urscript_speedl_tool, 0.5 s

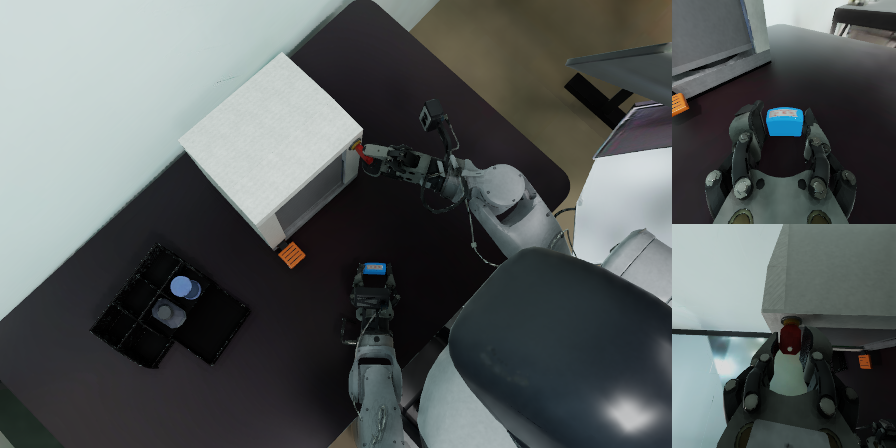R 57 1052 338, -95 -1 31, -1 100 0, 30. L 84 1296 155, 1 18 98, 100 1 -1, 49. Camera 1334, 0 98 19, 100 0 0

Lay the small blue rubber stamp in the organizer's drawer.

speedl(in_tool([0.000, -0.001, 0.000, -0.14, 0.00, -0.23]), a=5) # right
rq_move(255) # right
speedl(in_tool([0.046, -0.002, -0.009, 0.00, -0.01, 0.00]), a=5) # left
rq_move(240) # left
